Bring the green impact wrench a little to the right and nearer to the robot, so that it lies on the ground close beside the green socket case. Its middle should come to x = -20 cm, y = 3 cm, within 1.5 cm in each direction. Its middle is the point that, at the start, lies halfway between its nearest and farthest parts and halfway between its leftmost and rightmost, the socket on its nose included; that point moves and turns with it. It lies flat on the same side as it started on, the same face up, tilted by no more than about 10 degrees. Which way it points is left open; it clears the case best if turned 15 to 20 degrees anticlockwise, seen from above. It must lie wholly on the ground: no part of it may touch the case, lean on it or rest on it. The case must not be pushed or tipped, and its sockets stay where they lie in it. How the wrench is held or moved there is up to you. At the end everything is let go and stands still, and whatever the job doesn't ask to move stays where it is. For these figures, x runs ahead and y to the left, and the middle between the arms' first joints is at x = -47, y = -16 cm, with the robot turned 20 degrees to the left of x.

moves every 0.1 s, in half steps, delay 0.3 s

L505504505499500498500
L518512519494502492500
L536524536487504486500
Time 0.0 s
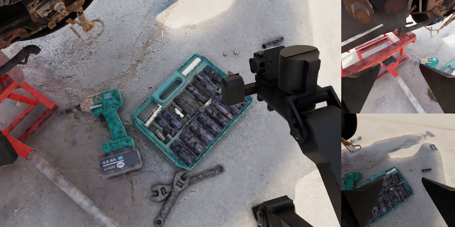C573 R544642322478566572596502528087 L395643281480568571596500527087

L555536550478502482500
L575550559471502478500
L593564564466502479500
L608576562464500480500
L620584553461500483500
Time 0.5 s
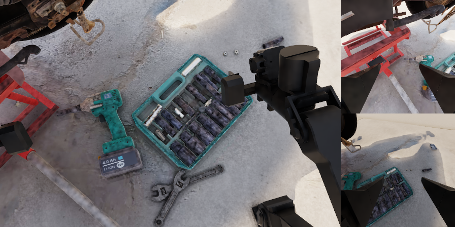C573 R544642322478566572596502528086 L403649289488577562596494526086

L627594542457498489500
L629592528460498496500
L623590514465498501500
L612586501468498504500
L591572493474496505500
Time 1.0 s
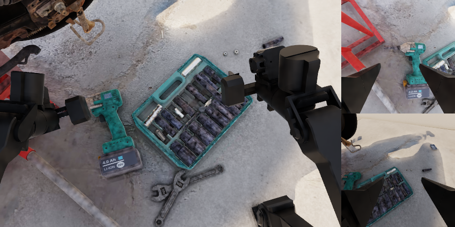C573 R544642322478566572596502528086 L431670301498595532595491530086

L567554491482496506500
L539532494491498504500
L515510500
hold
hold
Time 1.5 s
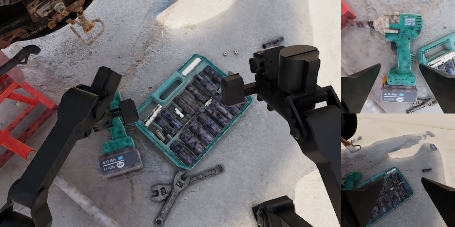C573 R544642322478566572596502528086 L454689300493599510595503532086

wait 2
L506510493487498494490
L507518488476498489490
L506516485477498492500
L505516489483500493500
L506518491485500494500
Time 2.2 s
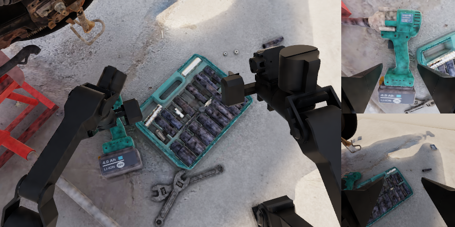C573 R544642322478566572596502528086 L455690299495600505594504533076

L507518489483500493500
L502510494490498497500
L501510498496500499500
L501512498499500498500
L501514498497500497500
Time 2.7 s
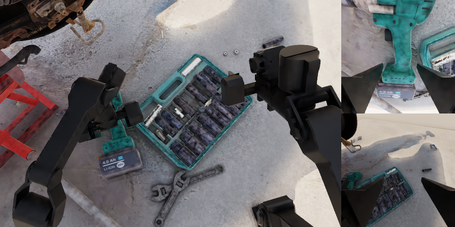C573 R544642322478566572596502528086 L457695296500599489594504534075

L501512498
L502510499
L502512499
L500510500
L500508500
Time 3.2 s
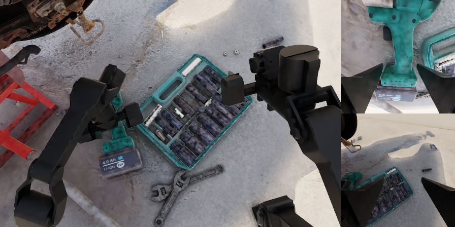C573 R544642322478566572596502528086 L457698296501599486594503534075

L501508498
L501510498
L500510500
L500508500
L502506499
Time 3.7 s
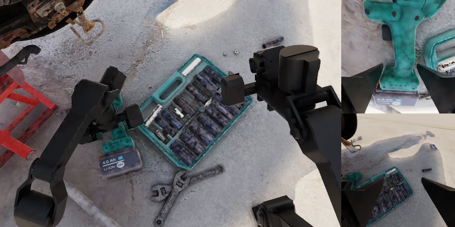C573 R544642322478566572596502528086 L457700295501599486594504534075

L502510499
L500512500
L500508500
L500506500
hold
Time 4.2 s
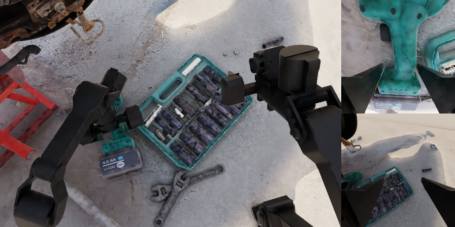C573 R544642322478566572596502528086 L457702295501599486594503534075

hold
hold
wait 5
L500500500500500500460
L501502498500500500460
L500500500500500500460
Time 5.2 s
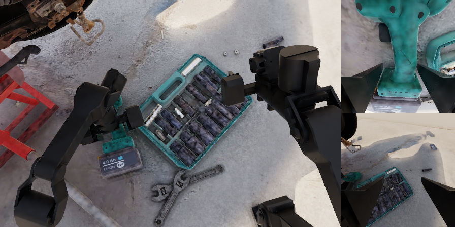C573 R544642322478566572596502528086 L457703295501599486594503534075

L501500498500500500460
L500500500500500500460
L500502500500500500460
L500490500
L500480500
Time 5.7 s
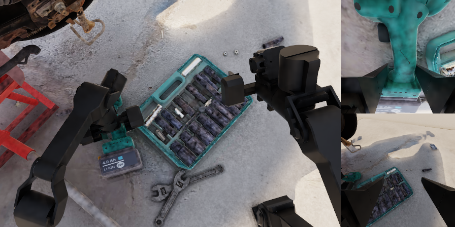C573 R544642322478566572596502528086 L457703295502599486594503534051

L500472500
L501464502
L499464502
L501474504
L499486502
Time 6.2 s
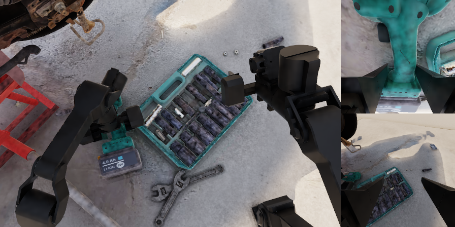C573 R544642322478566572596502528086 L457702295501599485594504534051

L499486504
L501486502
L501486504
L501488502
L501488504
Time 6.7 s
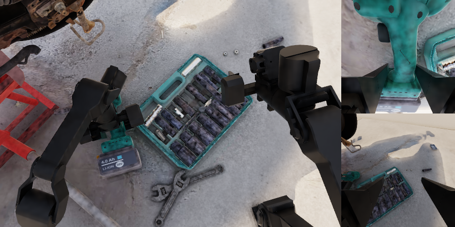C573 R544642322478566572596502528086 L457699295501599485594504534051

L502494501
hold
hold
hold
hold
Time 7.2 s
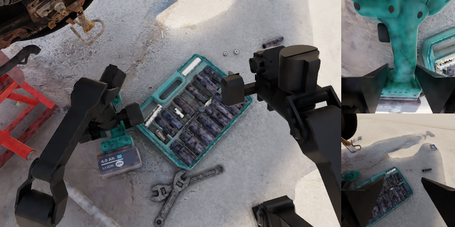C573 R544642322478566572596502528086 L457698296501599486594503534051

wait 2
L506500493498490501490
L514500487500482500490
L519498482500478500490
L522500481500480500490
L517500484500484500490
L514502487500486500490
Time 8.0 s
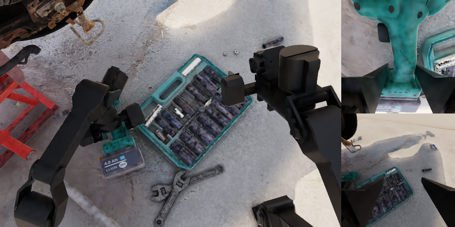C573 R544642322478566572596502528086 L458698294502599486591504541051

L514504487500486500490
L516502488500486500490
L511502489500488500490
L508506492500490500490
L508506492500490500490
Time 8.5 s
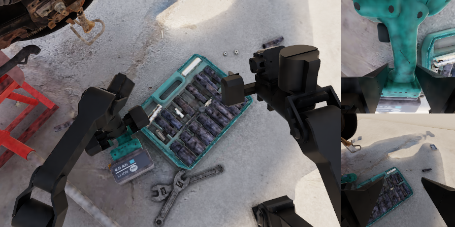C573 R544642322478566572596502528086 L462698290502599487585505553051

L508506492500490500490
L508504494501492498490
L505504495
L503506497
L501508496500498500490
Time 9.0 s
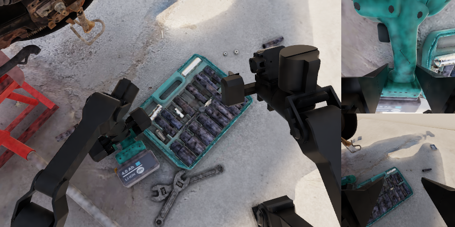C573 R544642322478566572596502528086 L464699288503599488580505560051

L502508499
L502510499500496500490
L501506498
L501508498
L500508500
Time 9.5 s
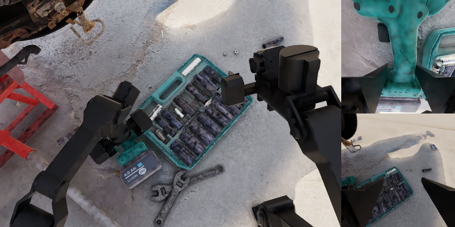C573 R544642322478566572596502528086 L465701288504599488579504562051

L500510500
L502510501
L500510500
L500508500
L501506498
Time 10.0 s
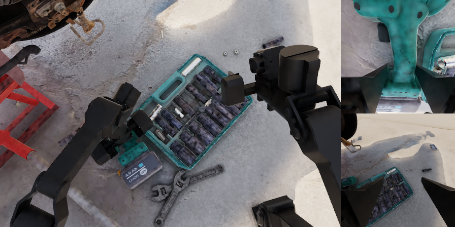C573 R544642322478566572596502528086 L465702287504599489578504562051

L500504500
L501504498
L499506498
L498506499
hold
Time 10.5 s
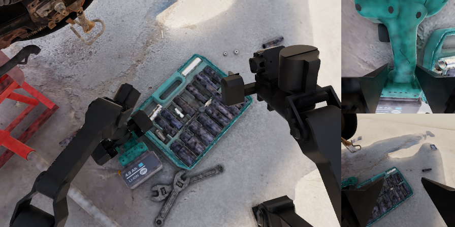C573 R544642322478566572596502528086 L465703287504599489578503562051

hold
hold
L501504498
hold
hold
L499502498498500501521
L498502499498500501521
L500502500500500500520
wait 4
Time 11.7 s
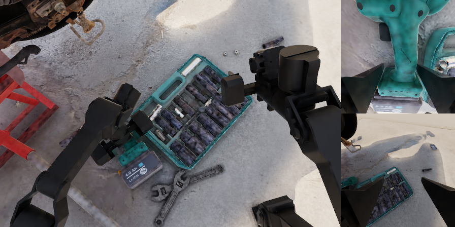C573 R544642322478566572596502528086 L465703287504599488578504562071

hold
L500488500
L500476500
L500468500
L500470500505500503500
L499468502508500508500
L499468502512500509500
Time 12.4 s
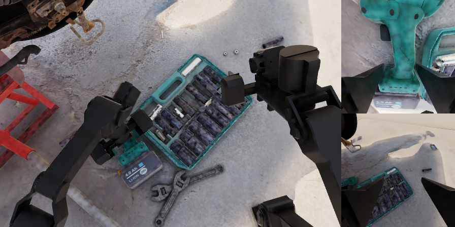C573 R544642322478566572596502528086 L465700287504599488578504562070

L499468502512500509500
L498474499510500509500
L499472502510500509500
L500472500510500509500
L499468502512500509500
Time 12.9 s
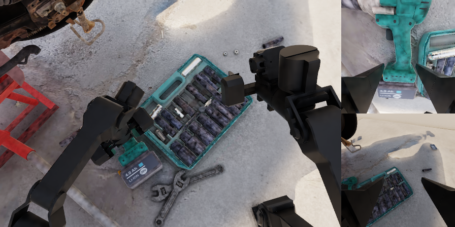C573 R544642322478566572596502528086 L465693288498600496578505562070

L498468499512500509500
L499470502512500507500
L499482502507500504500
L500494500
hold
